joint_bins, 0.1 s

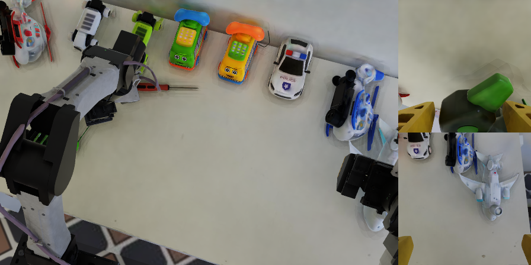R joints -14 76 98 -84 -6 -10, 272 -274 325, 48 0 -88, -2 -100 -2, 94. L joints -2 115 74 -53 -31 50, 343 305 38, -4 52 -85, -81 -52 -28, 57. Camera 42 -46 1061, 28 9 -95, 29 -96 0

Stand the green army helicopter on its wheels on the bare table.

128 128 128 128 128 128 255 128 128 128 128 128 128 153
